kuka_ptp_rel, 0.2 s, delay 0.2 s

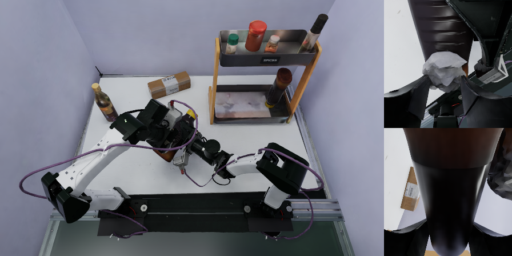R joints 56 97 35 59 7 -108, 297 52 188, 63 78 -6, -21 24 95, 55. L joints -41 73 75 -63 2 1, 210 127 208, 38 -33 -86, -65 -76 0, 49. Camera -161 19 949, 51 0 -86, 0 -100 0

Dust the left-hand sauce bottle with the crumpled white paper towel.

R: PTP_REL {A1 0.07, A2 0.16, A3 0.12, A4 0.17, A5 -0.05, A6 -0.11}
R: GRIP(14.8)
L: PTP_REL {A1 0.12, A2 2.32, A3 2.16, A4 0.54, A5 0.30, A6 0.00}
L: GRIP(6.0)
